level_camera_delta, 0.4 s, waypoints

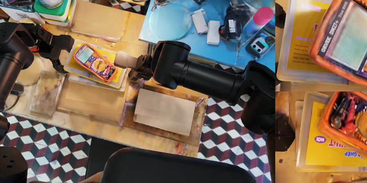R -24 887 237, -33 94 7, 21 0 98, 0. L -300 898 300, 22 97 -5, -20 -1 -98, 75. Camera 921, 0 98 18, 100 0 0

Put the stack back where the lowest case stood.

R477495502502498505500 L518506500501503496499
